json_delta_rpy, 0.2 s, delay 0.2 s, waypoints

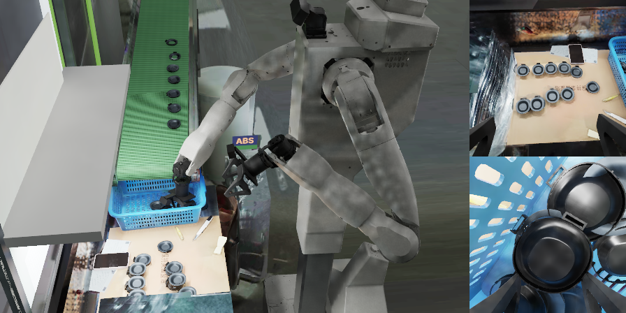R 565 -155 34, 10 12 -99, 66 -75 -2, 54. L 383 241 474, 79 1 -61, 1 -100 -1, 89. Base. Head -6 61. Camera 434 1465 1418, -5 -82 -56, -100 6 0

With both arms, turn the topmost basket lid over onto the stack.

{"right": {"position": {"x": 3.2, "y": -1.8, "z": 3.4}, "rotation": {"roll": 0.4, "pitch": 0.3, "yaw": -0.1}, "grip": 0.53}, "left": {"position": {"x": 0.0, "y": 0.1, "z": 0.1}, "rotation": {"roll": 0.0, "pitch": -0.7, "yaw": -0.1}}, "base": {"forward": 0.0, "left": 0.0, "turn_left": 0.1}, "head": {"pan": 0.0, "tilt": 0.1}}
